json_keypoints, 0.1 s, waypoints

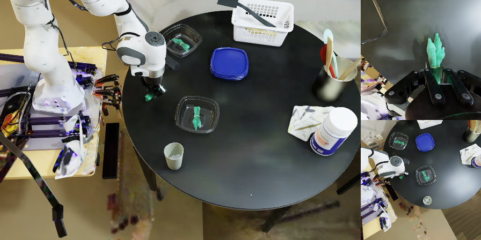R 374 -26 34, -9 1 -100, 75 -66 -7, 23. Camera 464 -888 1241, 2 51 -86, 100 -4 -1
{"arm": {"points": [384.9, -26.8, 154.0, 358.5, -12.0, 35.9, 390.4, -40.1, 33.0]}}

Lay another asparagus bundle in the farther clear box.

{"arm": {"points": [398.4, 8.2, 215.8, 381.5, 13.0, 96.7, 398.7, 2.7, 95.5]}}
